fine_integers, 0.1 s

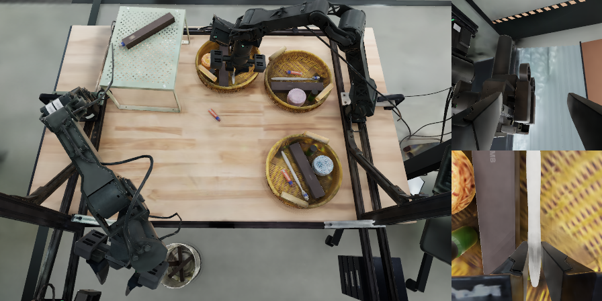R 152 -39 40, 7 17 -98, 3 -99 -17, 10. L -514 222 217, -74 31 -60, -37 -93 -2, 56. Camera -438 -11 854, 34 0 -94, 0 -100 0
15171,-3931,4036,-29708,-360,-1025,1035,-51354,22198,21735,-26094,4913,13032,5552

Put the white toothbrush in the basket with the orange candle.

15154,-3944,2663,-29733,-284,-1026,0,-51368,22198,21747,-26090,4914,13030,5646
